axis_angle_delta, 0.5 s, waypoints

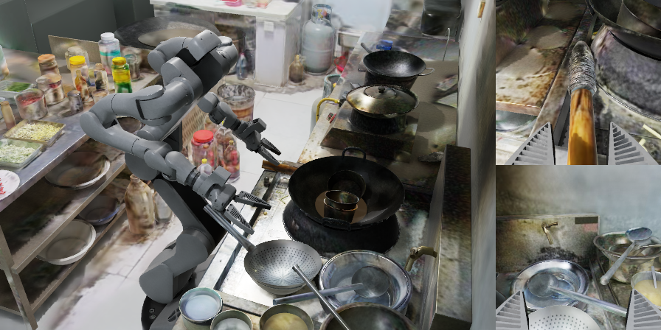R 355 -258 267, 94 0 -34, -1 -100 -2, 119. L 161 369 72, 70 28 -66, 30 -95 -8, 65. Base. Camera 841 -1375 1310, -35 75 -56, 90 43 0

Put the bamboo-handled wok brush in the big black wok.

right position: 0.0 0.0 0.0
left position: 2.4 1.0 -5.3; rotation: 0.17 0.86 0.48 0.4; gripper: 6.6
base: 0.0 0.0 0.0
